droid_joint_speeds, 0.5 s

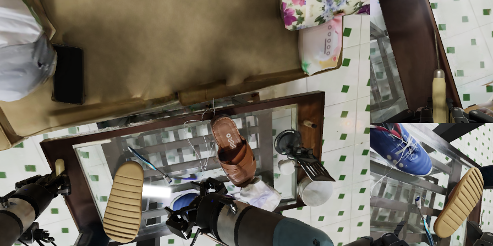R joints 100 -65 109 -127 -56 -7, 478 65 150, -20 53 -82, -18 81 56, 88. L joints 87 -54 109 -141 -89 16, 560 407 26, -7 2 -100, 32 95 0, 21. Camera 805 27 573, -30 -3 -95, -20 -97 10

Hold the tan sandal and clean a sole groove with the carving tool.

[0.00, 0.00, 0.00, 0.00, 0.00, 0.00, 0.00, 0.00, 0.00, 0.00, 0.00, 0.00, 0.00, 0.88]
